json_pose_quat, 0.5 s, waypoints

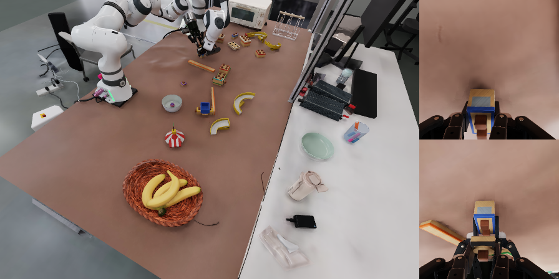R 198 159 80, 62 -36 -70, 49 87 -2, 31. L 221 147 19, -45 23 -86, -46 -89 0, 32. Camera 851 -1151 851, -20 55 -81, 90 43 7
{"right": {"position": [0.198, 0.159, 0.080], "rotation": [0.375, 0.228, 0.893, -0.104], "gripper": 0.031}, "left": {"position": [0.221, 0.147, 0.019], "rotation": [0.063, -0.937, 0.226, 0.257], "gripper": 0.032}}

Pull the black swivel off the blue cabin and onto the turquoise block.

{"right": {"position": [0.188, 0.146, 0.090], "gripper": 0.000}, "left": {"position": [0.222, 0.147, 0.013], "rotation": [0.062, -0.939, 0.227, 0.253], "gripper": 0.000}}
